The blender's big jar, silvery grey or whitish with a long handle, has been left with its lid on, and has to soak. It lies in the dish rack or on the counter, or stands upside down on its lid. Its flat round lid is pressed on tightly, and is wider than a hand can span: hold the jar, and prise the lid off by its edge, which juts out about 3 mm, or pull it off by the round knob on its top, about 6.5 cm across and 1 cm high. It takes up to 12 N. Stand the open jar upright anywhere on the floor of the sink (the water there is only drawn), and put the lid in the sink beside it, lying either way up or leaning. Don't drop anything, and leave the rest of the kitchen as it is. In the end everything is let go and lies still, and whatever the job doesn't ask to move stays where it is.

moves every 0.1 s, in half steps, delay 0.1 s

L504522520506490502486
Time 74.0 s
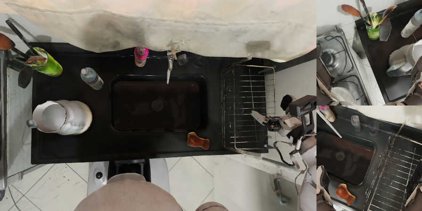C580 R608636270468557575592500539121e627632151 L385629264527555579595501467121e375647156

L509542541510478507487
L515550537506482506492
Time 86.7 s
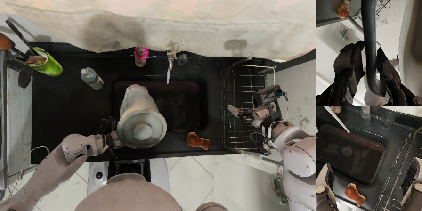C580 R591649274467567566591505541107e630629159 L511696239594528521505431572016e399679166

R433542507486494499495 L543530521476500496490
R433540507486494497492 L541532521474502496490
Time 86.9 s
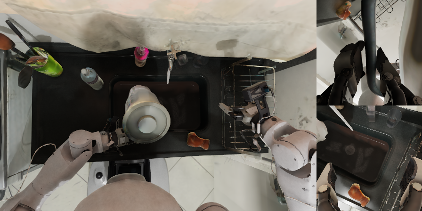C580 R585653275466571562590506542102e631628164 L515700241594529518504438578016e404682168

R433540507486496495493 L539534521474502494490e533518545
R431540505484494497500 L536536523474500496490e524512548
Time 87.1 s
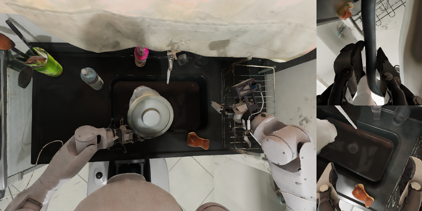C580 R579657276467574559590507542097e632627169 L519704242594530515504445584016e409685171

R430540503484494497493 L532540522476504496490
R430538503484496495493 L530538522476504494490
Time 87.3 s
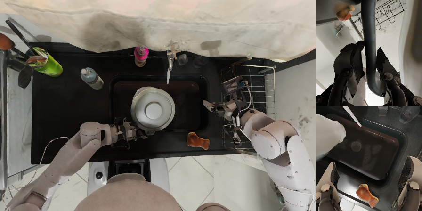C580 R573661277467577554590508543093e632627175 L523708245594531512504454588016e411686176

R430536503484494493495 L528538522476504494490
R428536501484494493492 L524544522477504492490e518500555
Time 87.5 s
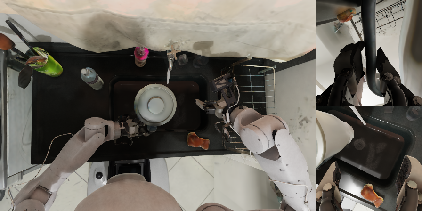C580 R566664277468581550590509543088e632626183 L525713247595530508505461592016e415687180

R430536499482496493493 L520550522477506490490e513494563
R432536497482496493500 L514558521479506492490
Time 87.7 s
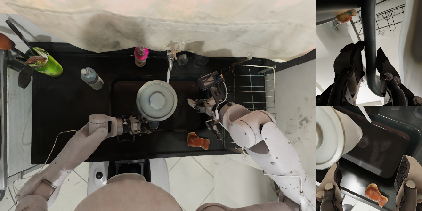C580 R560668277470584545590509543083e631625191 L528718249596528504505469595016e417687185

R432536497485496491500 L509540515488504495490
R430538495485496489500 L506522506
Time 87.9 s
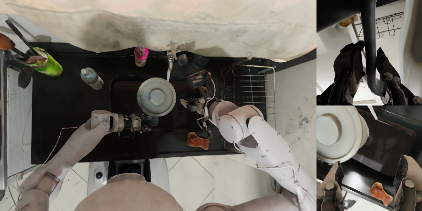C580 R553671277472587540590509543081e629625199 L529724250596527500506476597016e419687190

R430538493485494491500 L504514506e494492524
R430536495483496489500 L502512504e490490523
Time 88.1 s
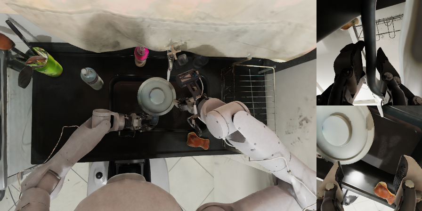C580 R547675277475590535590508543081e625624207 L529726251597526500506476597016e420686192

R434536497483498485500 L500508500
R436532497487496487500 L500506502
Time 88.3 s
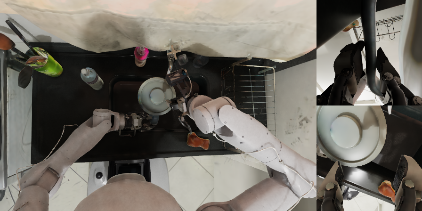C580 R541679276479593529590507543081e621624216 L529727251596526500507476597016e419686194

R456520499491496491500
R467516506493498491500e461474541 L502500502
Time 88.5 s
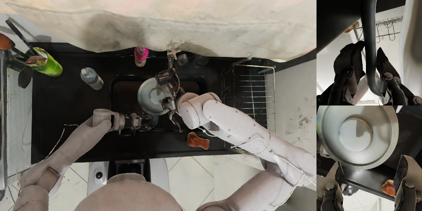C580 R535682276483595525590505544081e615623223 L529728251596526500507476597016e419686194

R471514512493500491500e459468539
R475510514495498492500 L502498502e491492515
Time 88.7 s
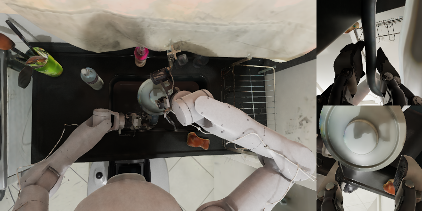C580 R532683276485597521590504544081e612621226 L529729251596526500507476597016e419685194

R479508512496498494500 L502496502e491492517
R481508507496500494500 L500500502
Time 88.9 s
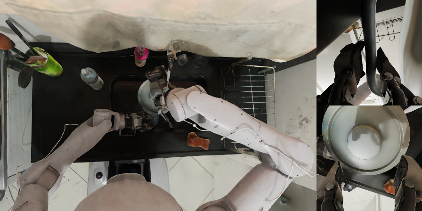C580 R530684278487597520590503544081e608619230 L529729251597526500507476597016e418685195

R486506505496500496500e475478518
R488506505496500496500e479474514
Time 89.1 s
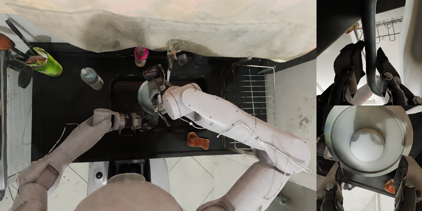C580 R528685278489598518590502544081e606618232 L529729251596526500507476597016e418684196

R493502510 L502494502
R491502507498500496500 L502494502
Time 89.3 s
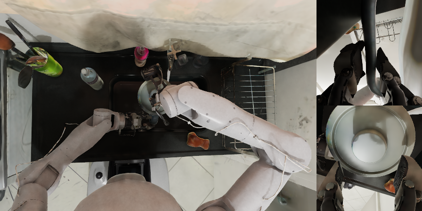C580 R527686278490598517590501544081e604616233 L529729252596526500507476597016e418684196

R492504505 L500498502
R490504503 Le493494510
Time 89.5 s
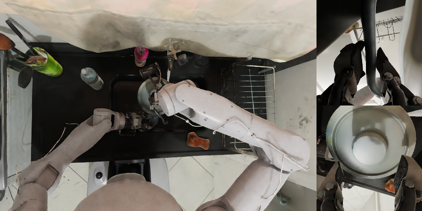C580 R526686279492598517590500544081e602616234 L529729252597526500507476597016e418684197

R494504502498500498500e488478505 Le491494511
Re492478503
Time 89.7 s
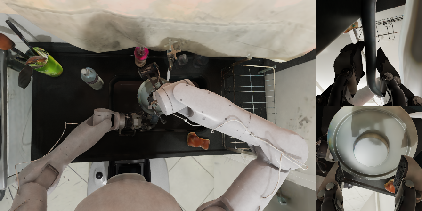C580 R525686279492598516590500544081e601615235 L530729252597525500507476597016e418684197

R502498504
hold
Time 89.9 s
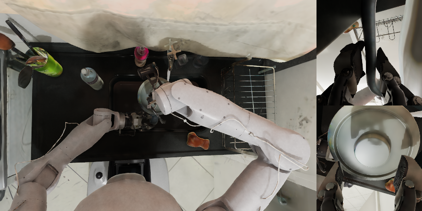C580 R525687279493599515590500544081e600613235 L529729252597525500507476597016e417684198

hold
hold
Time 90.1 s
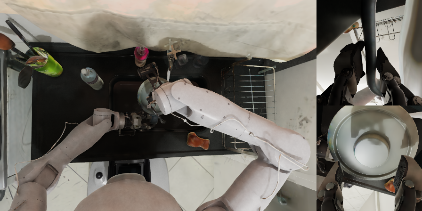C580 R525687279493598516590500544081e600613235 L529729252597525500507476597016e417684198

hold
hold
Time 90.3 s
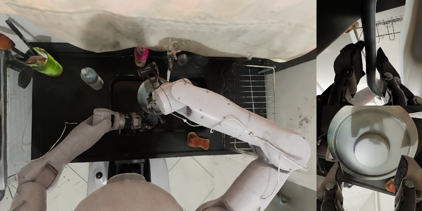C580 R525687279493598516590500544081e600613235 L529729252597525500507476597016e417684198

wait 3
R500502504 L500502500498500500490
R501504508 L500502500496500502490
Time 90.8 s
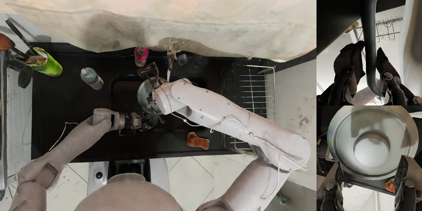C580 R525687279493599516590500544081e600613235 L529729252597525500507476597016e417684198

R501506508 L502502498494500502490
R501510508 L504498500
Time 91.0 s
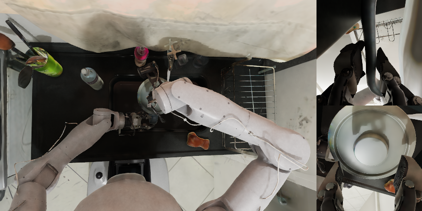C580 R525687280493598516590500544081e600613235 L529730252596526499507478597016e417684198

R499510508 L502500500496500500490
R500510506e494490502 L500502498494500502490
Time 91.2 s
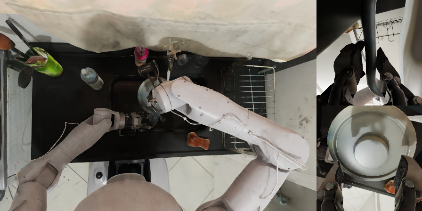C580 R525688281493598516590500544081e599613236 L529729252597526499507479597016e417684198

R500510504e496488500 L500506500
R502508502 L502508500e497494512
